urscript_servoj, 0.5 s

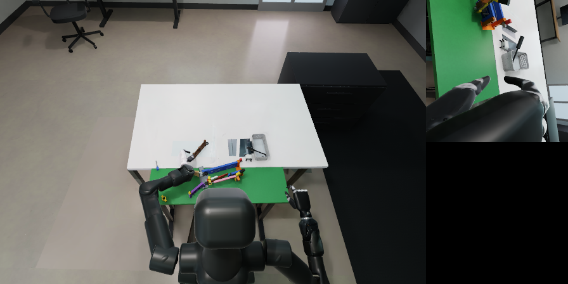R joints 24 -42 -20 -29 -27 -6 -5, 313 -376 171, 76 39 -52, 61 -14 78, 21, tips 2 92 166, 2 133 185, -10 96 122, -27 101 119, -48 106 117. L joints -67 32 -80 13 -89 26 72, 608 139 86, 58 -56 -60, 68 73 -2, 19, tips -4 104 163, -3 144 171, 7 110 114, 24 113 115, 42 111 114. Camera -88 40 1249, 56 -3 -83, -4 -100 1
servoj([0.4183, -0.7275, -0.3497, -0.5008, -0.4690, -0.1051, -0.0807]) # right
rq_move(198) # right
set_thumb([0.002, 0.092, 0.166]) # right
set_index([0.002, 0.133, 0.185]) # right
set_middle([-0.010, 0.096, 0.122]) # right
set_ring([-0.027, 0.101, 0.119]) # right
set_little([-0.048, 0.106, 0.117]) # right
servoj([-1.1713, 0.5671, -1.3988, 0.2242, -1.5500, 0.4467, 1.2487]) # left
rq_move(205) # left
set_thumb([-0.004, 0.104, 0.163]) # left
set_index([-0.003, 0.144, 0.171]) # left
set_middle([0.007, 0.110, 0.114]) # left
set_ring([0.024, 0.113, 0.115]) # left
set_little([0.042, 0.111, 0.114]) # left

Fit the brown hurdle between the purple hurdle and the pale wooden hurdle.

rq_move(184) # right
set_thumb([0.002, 0.093, 0.166]) # right
servoj([-1.1869, 0.5402, -1.4573, 0.2725, -1.5737, 0.3956, 1.2397]) # left
rq_move(189) # left
set_thumb([-0.004, 0.105, 0.163]) # left
